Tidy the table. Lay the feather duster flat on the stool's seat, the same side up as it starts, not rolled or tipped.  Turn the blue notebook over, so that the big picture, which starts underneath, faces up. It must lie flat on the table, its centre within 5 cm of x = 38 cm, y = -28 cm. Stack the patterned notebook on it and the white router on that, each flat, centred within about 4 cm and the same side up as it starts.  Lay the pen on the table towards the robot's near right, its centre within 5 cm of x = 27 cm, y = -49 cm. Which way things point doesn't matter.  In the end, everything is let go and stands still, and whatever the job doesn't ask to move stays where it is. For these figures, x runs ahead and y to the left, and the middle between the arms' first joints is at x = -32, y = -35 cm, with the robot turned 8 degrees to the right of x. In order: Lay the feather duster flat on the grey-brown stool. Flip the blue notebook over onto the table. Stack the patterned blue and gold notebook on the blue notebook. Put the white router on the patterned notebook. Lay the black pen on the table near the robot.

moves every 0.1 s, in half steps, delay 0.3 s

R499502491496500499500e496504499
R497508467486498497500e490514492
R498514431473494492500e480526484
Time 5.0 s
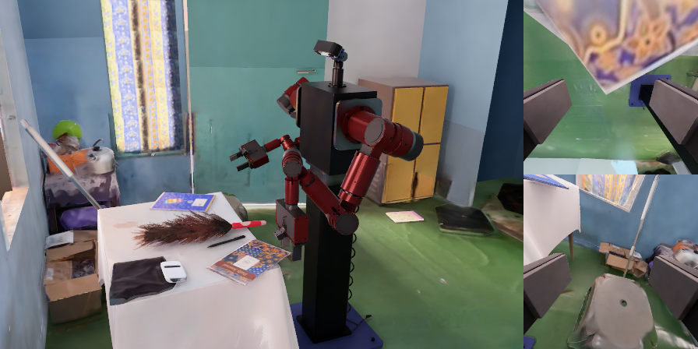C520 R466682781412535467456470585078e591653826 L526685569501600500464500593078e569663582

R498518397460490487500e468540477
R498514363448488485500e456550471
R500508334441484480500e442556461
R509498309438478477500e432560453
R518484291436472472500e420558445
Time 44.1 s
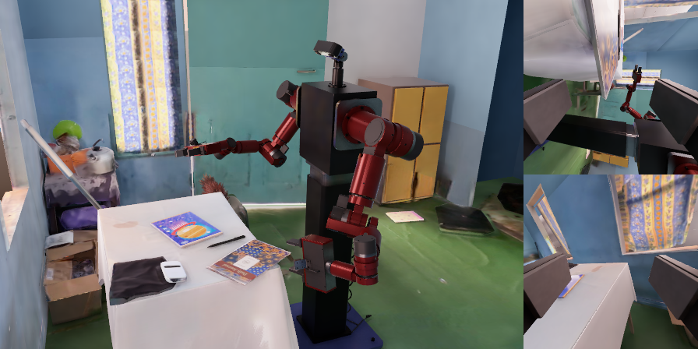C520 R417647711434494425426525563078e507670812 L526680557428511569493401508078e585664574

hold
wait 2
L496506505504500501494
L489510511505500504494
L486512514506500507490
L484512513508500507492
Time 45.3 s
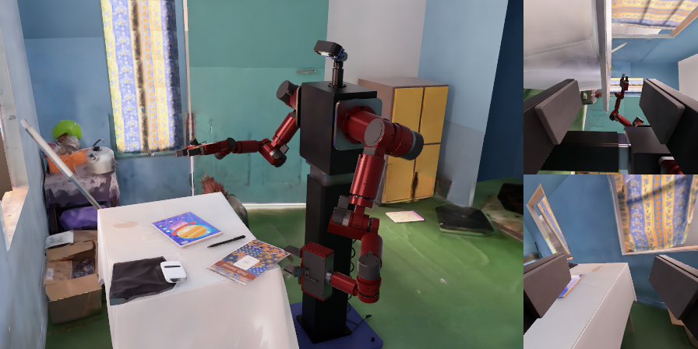C520 R417647711434494425426525563078e507670812 L521684560426500567499400500054e586665575

L490502509502500501495
L493502508502500501494
L490502509500500500494
L493500506500500500464
L499500504500500500465
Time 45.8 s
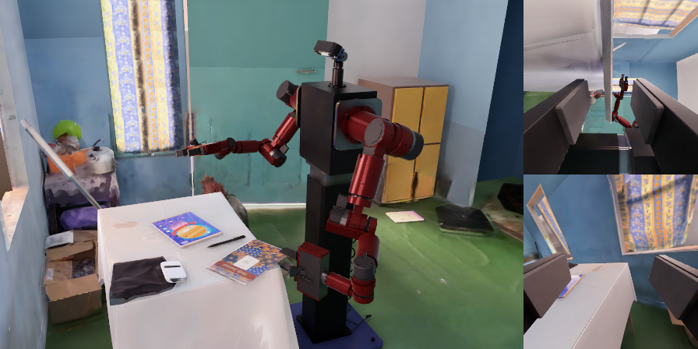C520 R417647711434494425426525563078e507670812 L519684562426499567500400499036e585665577

L500500500500500500482
L500500500500500500493
L500500500500500500494
L500500500500500500494
L500492500
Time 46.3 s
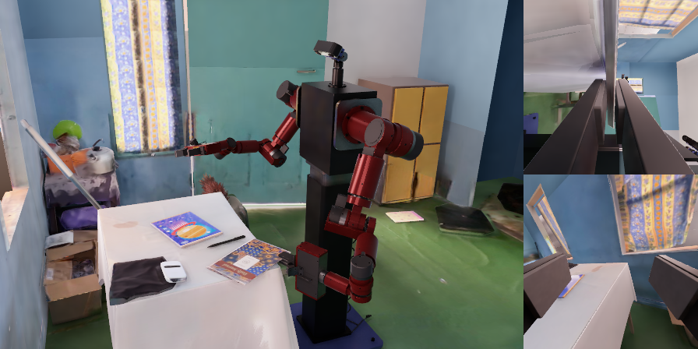C520 R417647711434494425426525563078e507670812 L518684563426500567500400499007e584666578

L500486500
L498482499
L498480499
L500478500
L500478500
L498482499
L498484499
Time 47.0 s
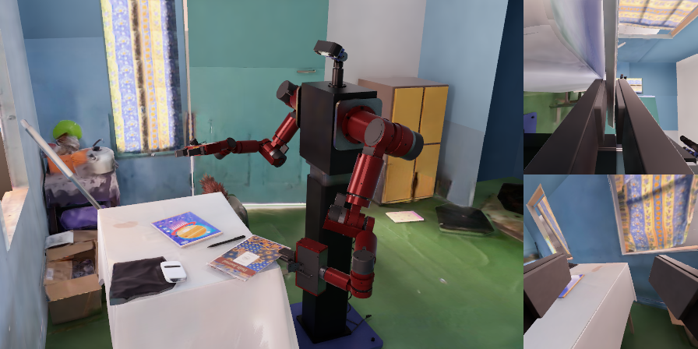C520 R417647711434494425426525563078e507670812 L518680563426500567499400499007e583666579

L500490500
hold
hold
hold
L478480500485510494494e479484488
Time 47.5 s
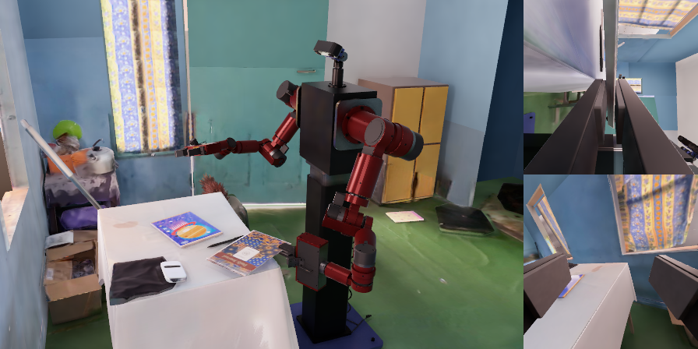C520 R417647711434494425426525563078e507670812 L518677563426500567499400499007e580664578

L443440492456522479494e441450463
L439424481450518479494e434440460
L467452486474506495494e465466478
L491486496
hold
hold
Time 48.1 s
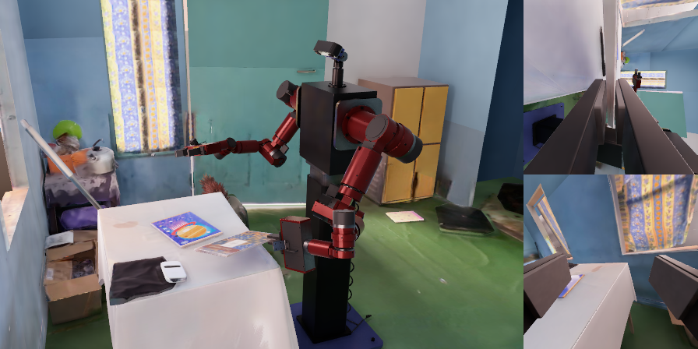C520 R417647711434494425426525563078e507670812 L509666561435526572489404525007e572657575

hold
L473500515503502497494e485492505
L402498564511508489494e447474523
L328492628513518483494e409450545
L299480683503526480494e389424563
L315468708488528481494e391410575
L359462689477524487494e414414570
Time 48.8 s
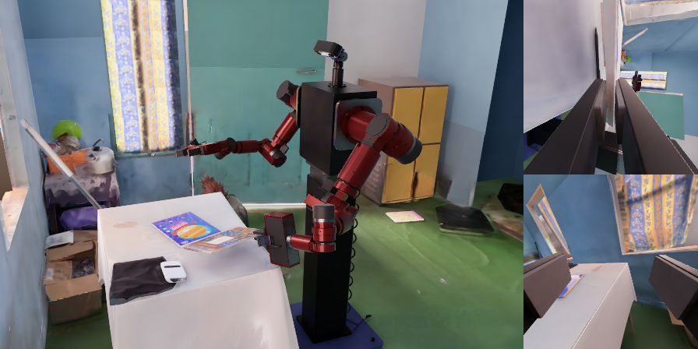C520 R417647711434494425426525563078e507670812 L489667574441527576482404520007e562651579

L421470626481516495494e449440549
L472484552492508499494e481476523
L496496511
hold
hold
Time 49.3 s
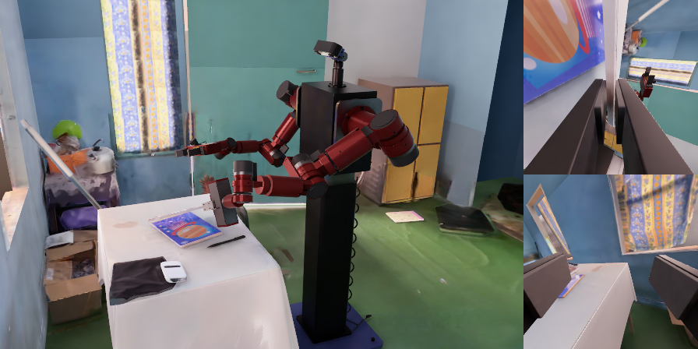C520 R417647711434494425426525563078e507670812 L458661611458543580476410536007e544635591

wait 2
L500508500
L498518499
L500522500
L500522500
L500520500
L500516500499498502494
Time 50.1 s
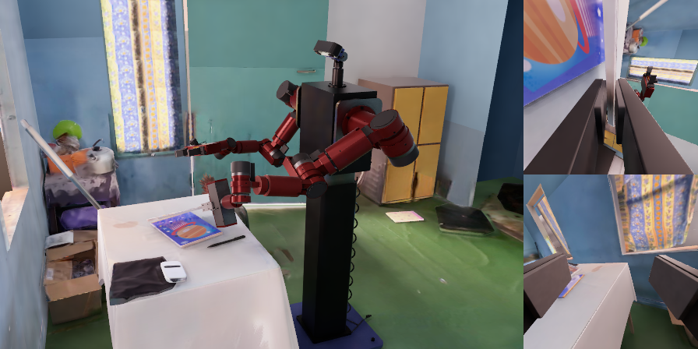C520 R417647711434494425426525563078e507670812 L458664611458543580476410536007e544635591

L500510500499498502514
L502504501500500500510
hold
hold
hold
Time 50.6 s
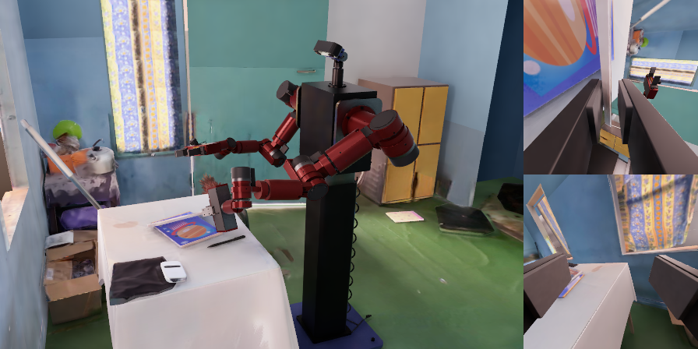C520 R417647711434494425426525563078e507670812 L458667611457543580477410536018e544636592

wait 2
L500504500500500500511
L500508500500500500511
L500512500500500500519
L500514500500500500516
L500514500500500500520
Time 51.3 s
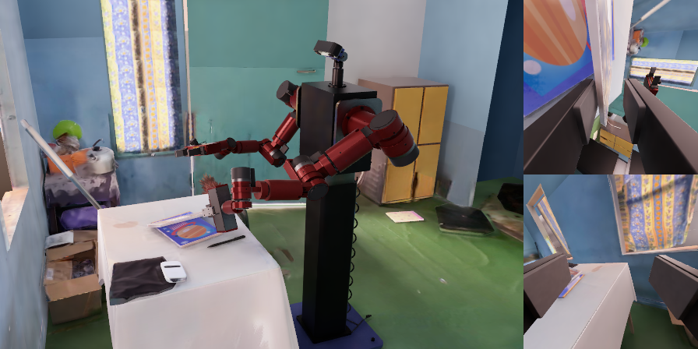C520 R417647711434494425426525563078e507670812 L458668611457542580477410536028e544636591

L500512500500500500516
L500512500500500500520
L500514500500500500515
L508510490500500500506
L513504483
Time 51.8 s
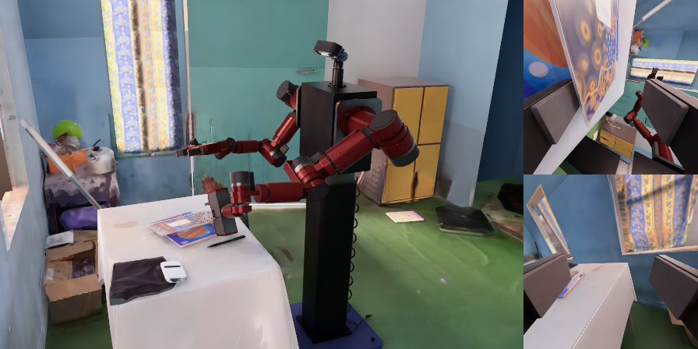C520 R417647711434494425426525563078e507670812 L458671611457542580477409536072e545637590

L507502488
L507500488
L509496486
L509496486
L507490488
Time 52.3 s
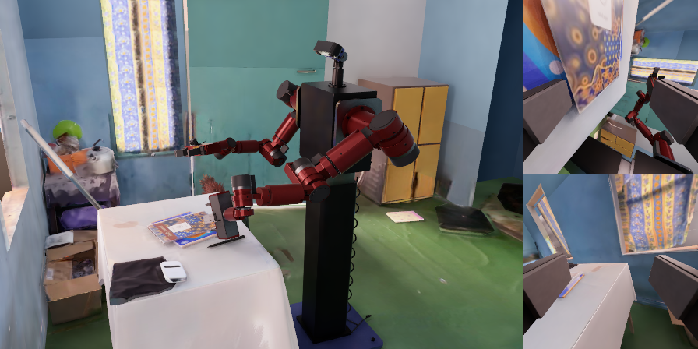C520 R417647711434494425426525563078e507670812 L460672608457542580477409536077e546638589

L507484488
L507480488
L506478489
L505480491
L505482491
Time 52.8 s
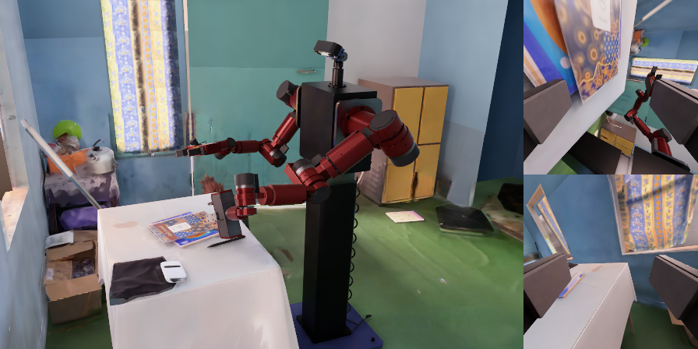C520 R417647711434494425426525563078e507670812 L462668605457542580477409535077e546638589

L502490494
hold
hold
hold
L489504479492496504500e501498492
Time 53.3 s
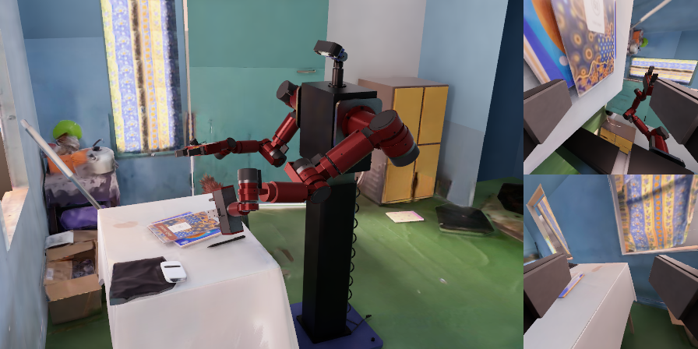C520 R417647711434494425426525563078e507670812 L463665603457542580477409536077e546638588

L462512426471484515500e504498482
L439512362447472527500e510502474
L431496320431466536500e514504467
L439472310427468537500e515504465
L456458338435476531500e514500469
L477464397457486518500e508500479
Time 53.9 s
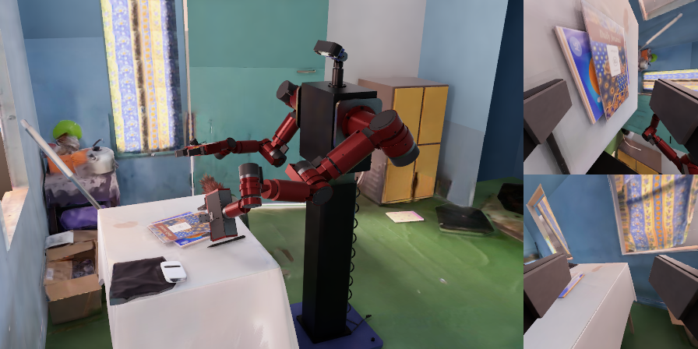C520 R417647711434494425426525563078e507670812 L451666576434555551484424562077e548637584

L495486462483496506500e503500493
L500498494
hold
hold
hold
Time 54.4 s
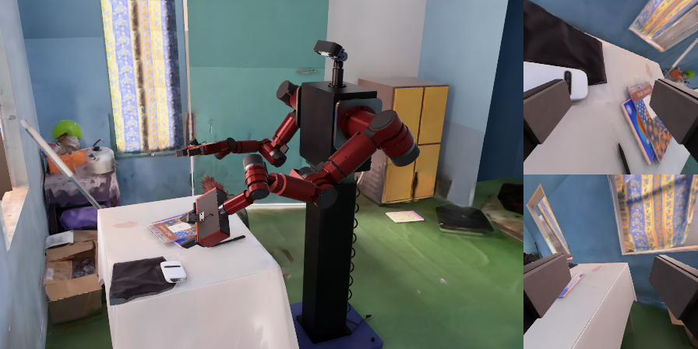C520 R417647711434494425426525563078e507670812 L445660553421557524486446583077e550638579

L495504496499498502500e499502502
L484510481493494506500e501506503
L474518462487488512500e505510504
L470526450481484516500e506516507
L470532442478484518500e508518507
L474532439477482517500e507516505
L480530439475482516500e508516507
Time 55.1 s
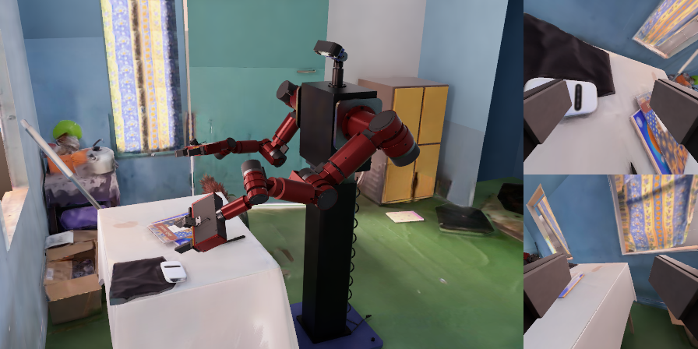C520 R417647711434494425426525563078e507670812 L439662545415551511483452586077e550640580

L489528449476486512500e506516507
L496520460480488508500e507512505
L498512478488492504500e505508504
L500508494e501504503
hold
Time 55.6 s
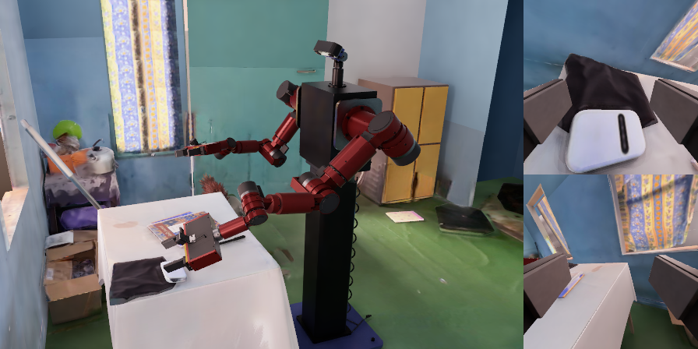C520 R417647711434494425426525563078e507670812 L434669530408538487475470592077e552643581

hold
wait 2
L496508500
L491514501
L489518500
L489520500
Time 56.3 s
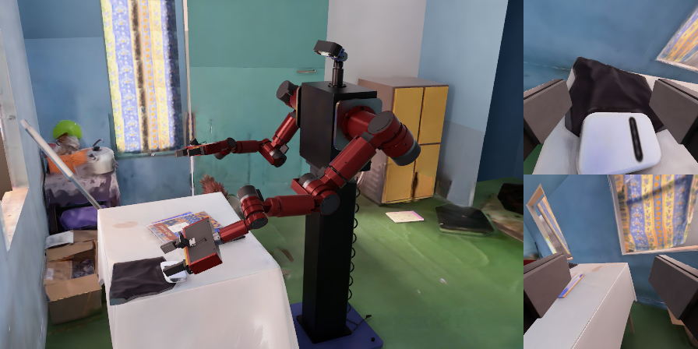C520 R417647711434494425426525563078e507670812 L434671530408538486474471592077e552643581

L491518501499502502500
L492518504
L499518504
L499516508
L501512515
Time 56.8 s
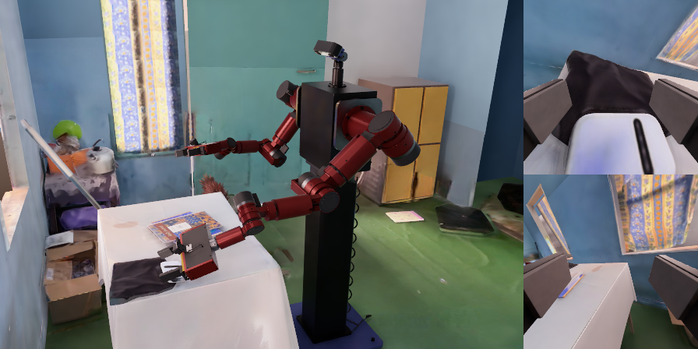C520 R417647711434494425426525563078e507670812 L431675530408537487476471593077e552642580

L502506522
L505502526
L507502526
L508504524
L510504525
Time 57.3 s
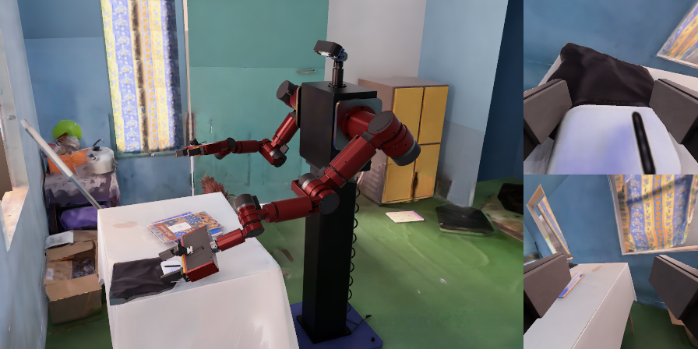C520 R417647711434494425426525563078e507670812 L432677534408537487476472593078e552645583

L510504525
L508504524
L508502524
L510502525
L510502525
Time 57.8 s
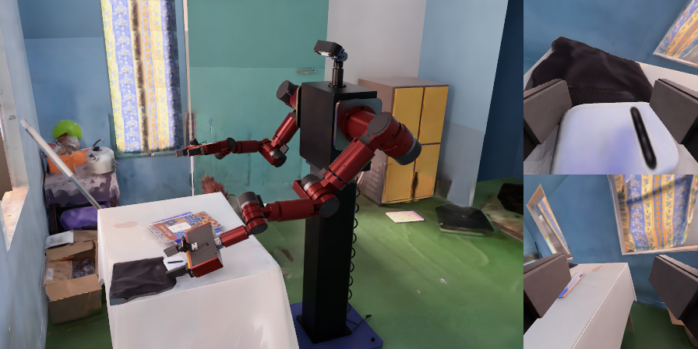C520 R417647711434494425426525563078e507670812 L434678540408537487476472593078e554651591

L508502524
L508502524
L510502525
L511500523
L509500522
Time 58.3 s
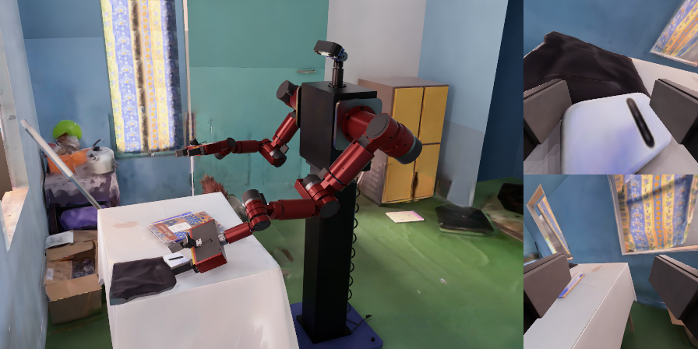C520 R417647711434494425426525563078e507670812 L437678547408537487476472593078e555654598

L508502524
L510502525
L510500525
L508500524
L508502524
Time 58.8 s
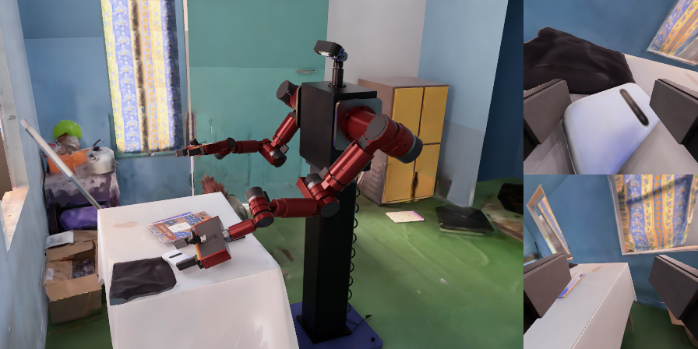C520 R417647711434494425426525563078e507670812 L439678553408537487476472593078e557657605

L509502522
L505500515
L506498513
L508498514
L506498513
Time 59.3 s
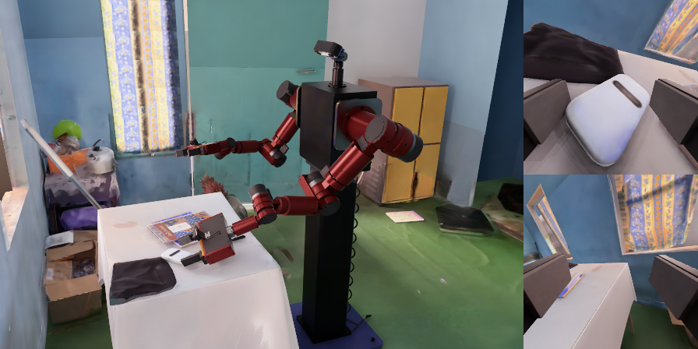C520 R417647711434494425426525563078e507670812 L441678558408537487476471593078e558659611

L504490501
L501480492
L499480491490514498500
L496484494482526496500
L497486490479528494500
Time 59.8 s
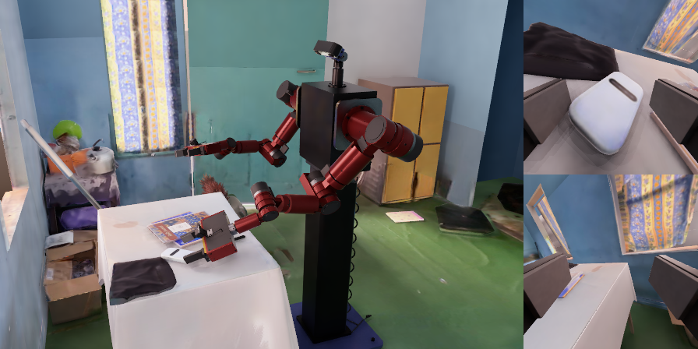C520 R417647711434494425426525563078e507670812 L443676560408537487476471593078e559659610

L497486490478528496500
L497486490480528497500
L497488490480530497500
L497488490480526497500
L498488489482522496500
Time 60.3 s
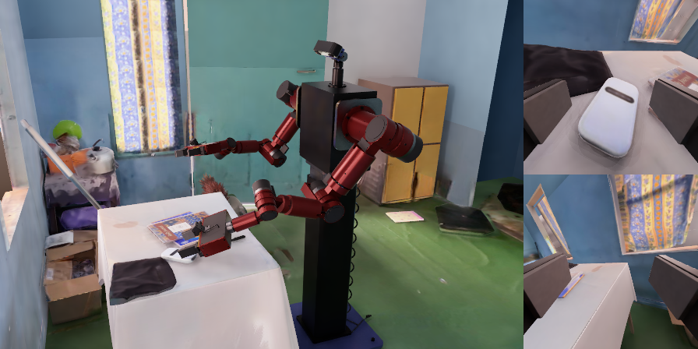C520 R417647711434494425426525563078e507670812 L441673560409540506501489599078e560658595

L498492493491512496500
L500496494
hold
hold
L499504504500502500500
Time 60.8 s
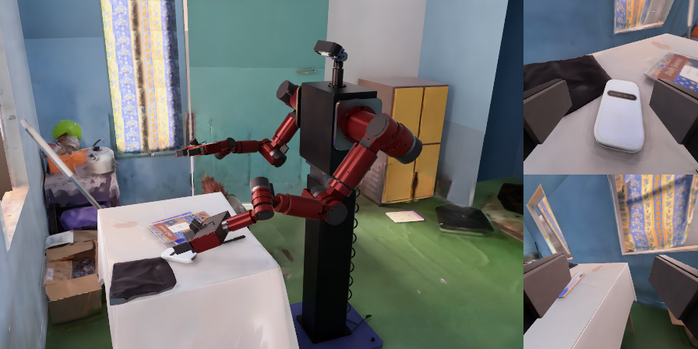C520 R417647711434494425426525563078e507670812 L441671558411544515517500599078e559654583

L496510509501504498500
L496516511499506497500
L495516513499506497500
L493516512499506497500
L493516512499506497500
L493518508
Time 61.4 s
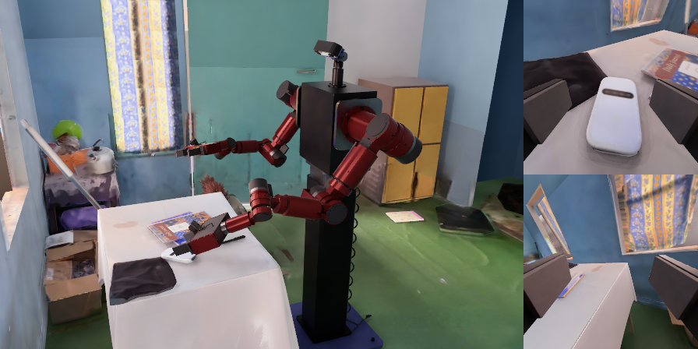C520 R417647711434494425426525563078e507670812 L440674561413545519521500598078e559653583

L492520505501502498500
L492520504
L493516502
L495514502
L495512502
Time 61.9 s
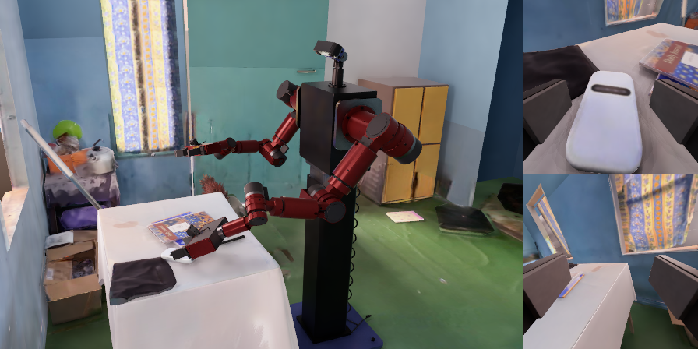C520 R417647711434494425426525563078e507670812 L438679563414547521524499597078e557651582

L497506501500500500460
L500500500500500500460
L500500500500500500460
L500500500500500500460
L500500500500500500460
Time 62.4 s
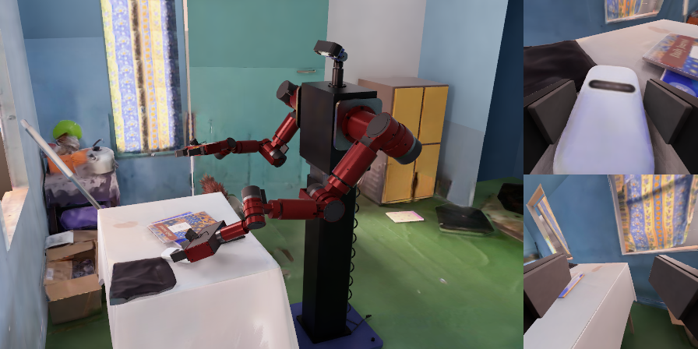C520 R417647711434494425426525563078e507670812 L437681563414547521524499597063e557651582

L500492500
L500484500
L498480499
L498478499
L500476500
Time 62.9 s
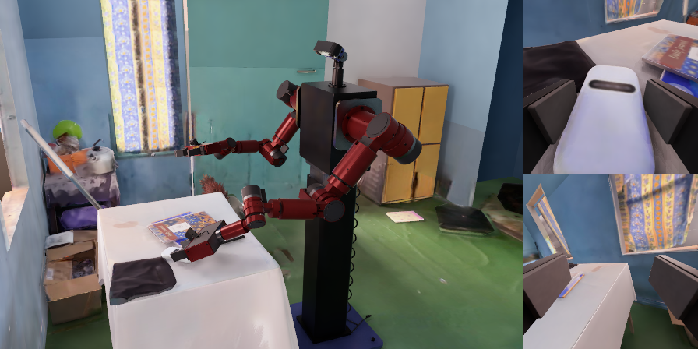C520 R417647711434494425426525563078e507670812 L437680563414547521524499597063e557650582

L500476500
L500476500
L500474500
L497478501
L497480501
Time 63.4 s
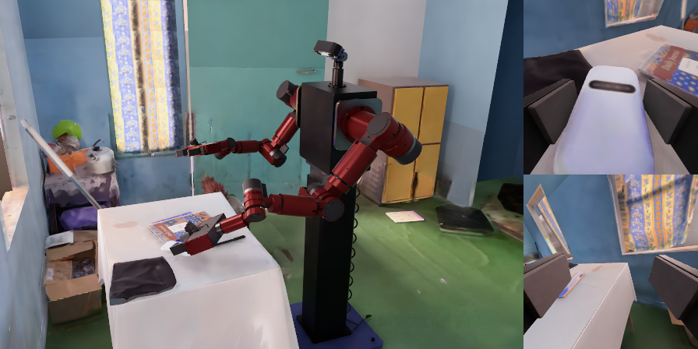C520 R417647711434494425426525563078e507670812 L437674563414547521524499597063e556650582

L500488500
L500496500
hold
hold
L491510563498508499490e497510526
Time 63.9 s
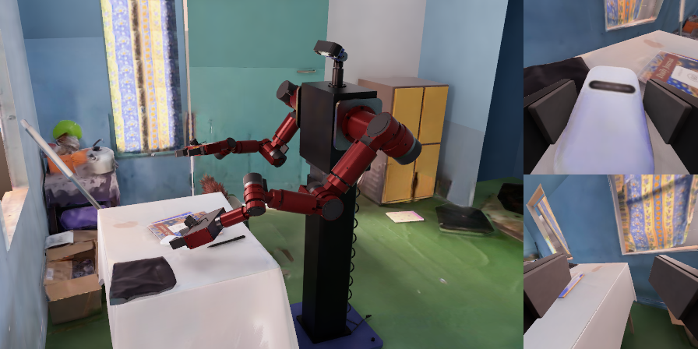C520 R417647711434494425426525563078e507670812 L437670563414547521524499597063e555650585

L478522701497524497490e488530589
L478510797501534498490e486534636
L488486748505526504490e493522615
L498486613503512503490e499508553
L501498526
hold
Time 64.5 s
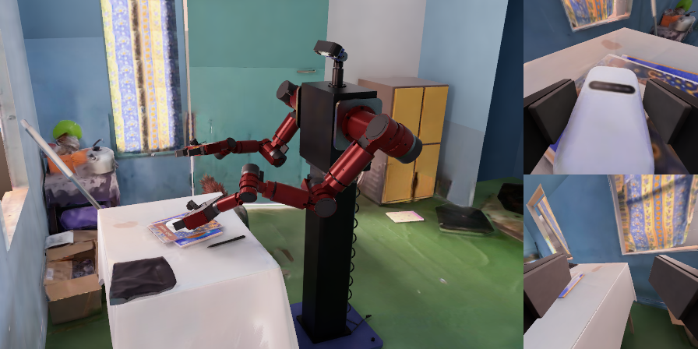C520 R417647711434494425426525563078e507670812 L434671609419547536541500591063e554654599

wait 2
L500508500
L500518500
L501522498
L501522498
L501520498
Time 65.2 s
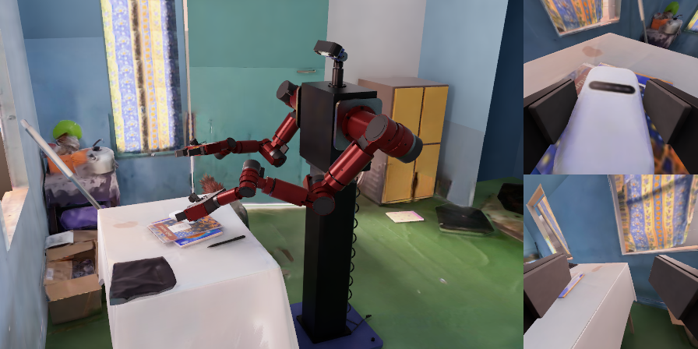C520 R417647711434494425426525563078e507670812 L434673613420547537542500591063e554655604

L500518500
L500512500500500500516
L500504500500500500516
L501502498500500500511
hold
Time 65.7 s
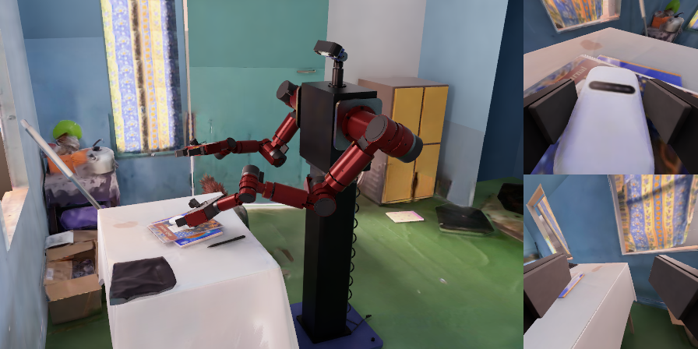C520 R417647711434494425426525563078e507670812 L434677613420547537542500591073e555656604

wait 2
L503494499
L507486498
L508480496
L508480495
L508480495
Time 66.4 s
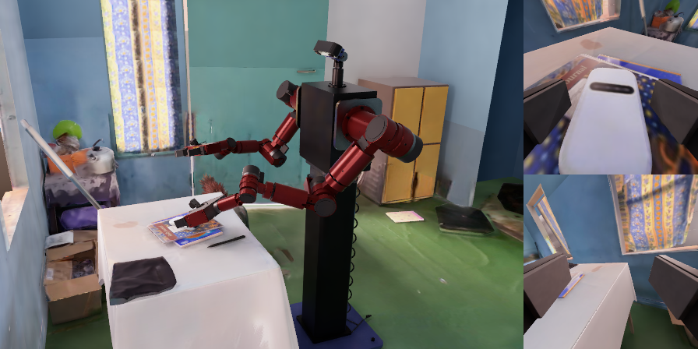C520 R417647711434494425426525563078e507670812 L434676612420547537542500591079e555656604

L510480495
L510478495
L508478496
L508482496
L508484496
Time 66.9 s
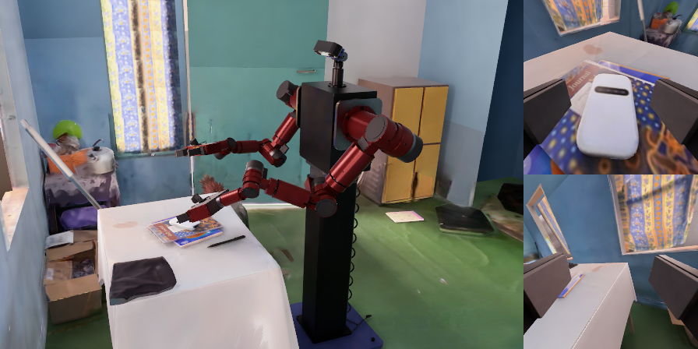C520 R417647711434494425426525563078e507670812 L437670611420547537542500591079e555657604

L503490497
hold
hold
hold
hold
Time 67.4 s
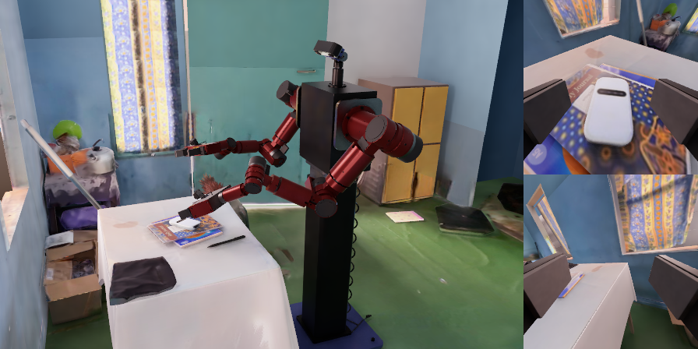C520 R417647711434494425426525563078e507670812 L438667610420547537542500591079e556657604

L504502500501498498500e503502503
L514506492496492494500e508510507
L525508486493484491500e517518511
L537504480491476490500e524526515
L546496474493470491500e527528519
L550486470496466494500e529528519
L551478466499462497500e529526519
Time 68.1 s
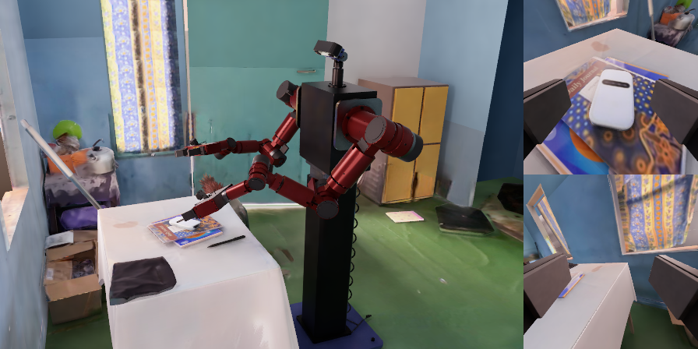C520 R417647711434494425426525563078e507670812 L443668606419553524530502595079e559660606

L550474470504464501500e527524519
L541476475505472504500e524518515
L526486486503482503500e515512510
L510494497502494501500e507504505
hold
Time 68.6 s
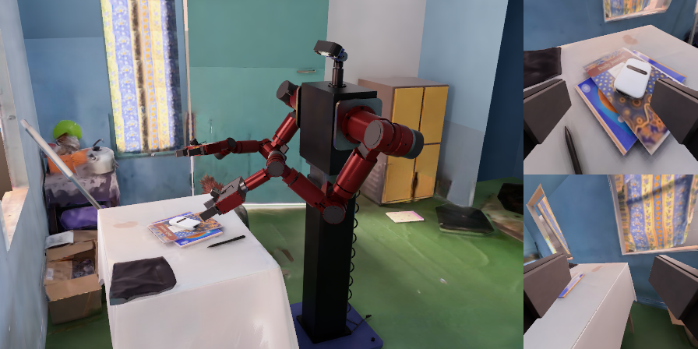C520 R417647711434494425426525563078e507670812 L456662597416555498498501600079e565666610

hold
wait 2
L503506497498496499500e504502501
L512518490500488496500e511506506
L525532484503478493500e515510512
L536540479502468490500e520514516
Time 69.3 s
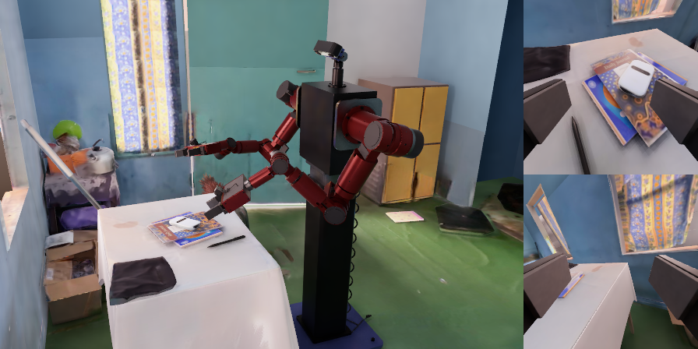C520 R417647711434494425426525563078e507670812 L457661597416554494494501600078e567668612

L543540477501462492500e523514517
L544532478501462496500e527516519
L545524483500462500500e526514521
L542514486499466504500e523512517
L533508491499476504500e520510514
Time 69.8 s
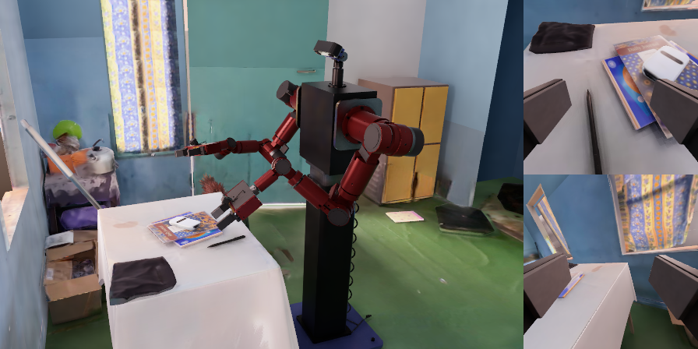C520 R417647711434494425426525563078e507670812 L467670590425560471464500593078e571670615

L520504497499486502500e512506509
L508502501e503502503
hold
hold
hold
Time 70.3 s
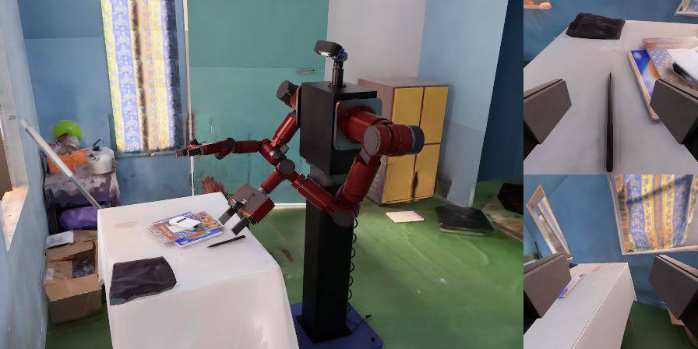C520 R417647711434494425426525563078e507670812 L474672588431557456446500584078e576673618

hold
L499506497500500500494
L495512496500500500494
L493518495500500500491
L494520493500500500492
L496522494500500500489
L496522494500500500491
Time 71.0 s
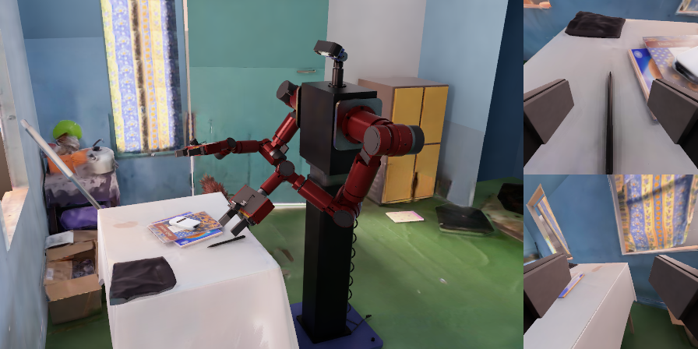C520 R417647711434494425426525563078e507670812 L473674587431557456446500584069e576673618

L497522497500500500484
L497520497500500500486
L499518497498500499483
L501516498498500499487
L500516500501500498491
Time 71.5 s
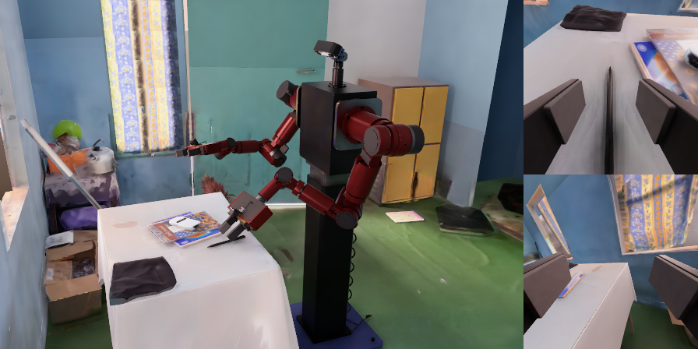C520 R417647711434494425426525563078e507670812 L472679586431557456446499584046e578674616

L500514500501500498495
L501508498500500500469
L501502498500500500470
L500500500500500500486
L500500500500500500494
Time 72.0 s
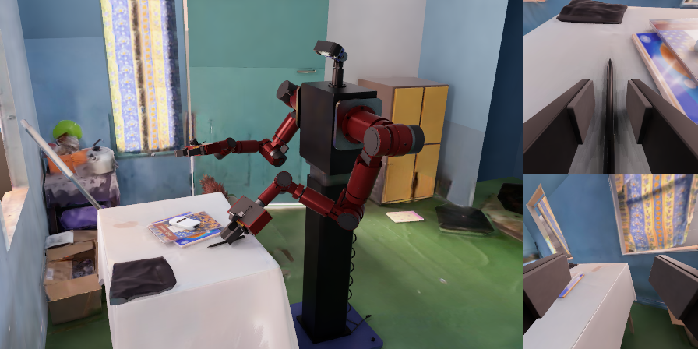C520 R417647711434494425426525563078e507670812 L472682586431557456446500584014e579675616

L500500500500500500494
L500500500500500500494
L500492500
L500484500
L500478500
L500476500
L497474501
